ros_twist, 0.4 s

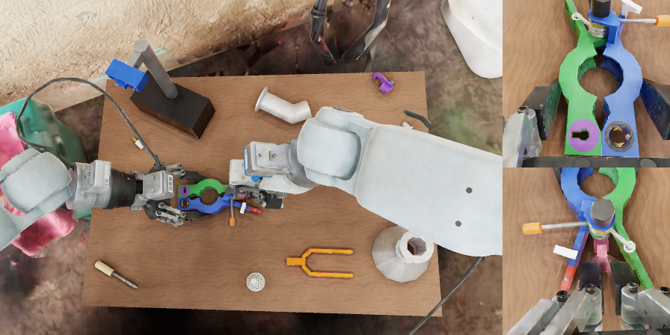R 324 -94 114, -3 48 -88, 100 5 -1, 8. L 320 -18 113, 6 -76 -65, -100 -8 0, 63. Camera 147 -199 967, 26 11 -96, 3 -99 -11

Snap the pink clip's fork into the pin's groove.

right_twist: {linear: {x: -0.001, y: -0.002, z: -0.001}, angular: {x: 0.00, y: -0.01, z: 0.00}}
right_gripper: {position: 0.019}
left_twist: {linear: {x: -0.004, y: -0.005, z: 0.000}, angular: {x: -0.01, y: 0.00, z: -0.01}}
left_gripper: {position: 0.049}
